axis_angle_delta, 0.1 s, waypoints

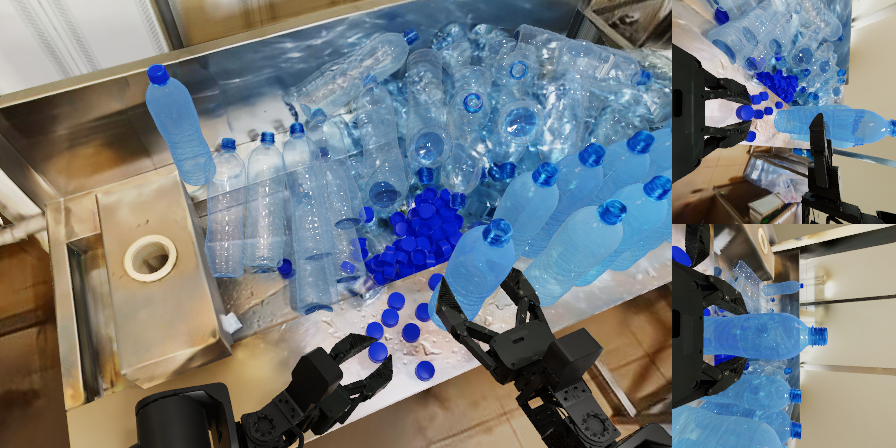R 513 -61 174, 71 69 -14, 69 -72 -1, 72. L 383 14 62, 79 -40 -47, -45 -89 1, 31. Camera 172 2 797, 47 19 -86, 38 -93 0

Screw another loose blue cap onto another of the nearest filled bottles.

right position: 0.4 0.3 1.5; rotation: 0.61 -0.78 0.11 1.7; gripper: 3.2
left position: 1.2 -0.5 7.8; rotation: -0.34 -0.72 -0.60 5.8; gripper: 0.0
